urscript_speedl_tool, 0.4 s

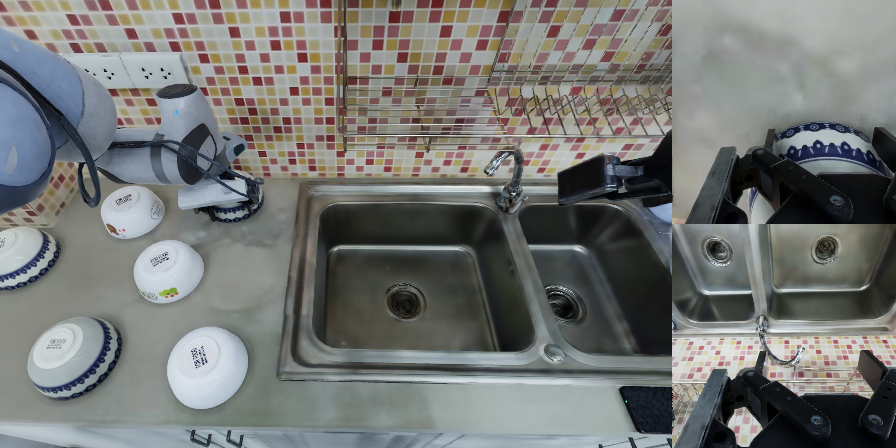R 291 303 269, 2 87 49, -100 0 4, 88. L -269 680 562, 3 100 0, -99 3 -17, 88. Camera 695, -2 79 62, 100 2 0

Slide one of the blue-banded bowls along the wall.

speedl(in_tool([0.000, 0.000, 0.000, 0.00, 0.00, 0.00]), a=5) # right
rq_move(1) # right
speedl(in_tool([0.000, 0.000, 0.001, -0.01, 0.00, 0.00]), a=5) # left
rq_move(0) # left
